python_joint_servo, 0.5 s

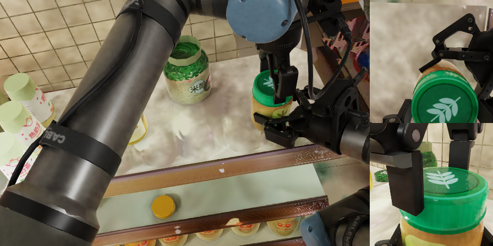R joints -72 -84 -146 33 112 -6, 463 -135 321, 74 62 -25, 64 -77 0, 81. L joints -118 -104 -67 -100 92 57, 458 -137 382, 0 0 -100, -100 -8 0, 77. Camera -4 7 908, 61 5 -79, -9 -99 -13
right.servo_j([-1.253, -1.465, -2.545, 0.576, 1.953, -0.112])
right.gripper.move(0.081)
left.servo_j([-2.058, -1.810, -1.166, -1.742, 1.603, 0.996])
left.gripper.move(0.077)

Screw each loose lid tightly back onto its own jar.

right.gripper.move(0.060)
left.servo_j([-2.056, -1.801, -1.187, -1.716, 1.598, 1.348])
left.gripper.move(0.064)
